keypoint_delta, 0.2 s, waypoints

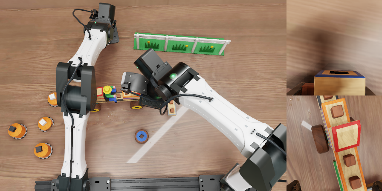R 9 737 269, -29 93 22, 18 -17 97, 58. L -160 886 571, -12 87 48, 97 1 23, 42. Camera 903, 0 94 33, 100 0 0

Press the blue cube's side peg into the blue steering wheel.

R499500501501499504499501495 L500499501460500491542501511
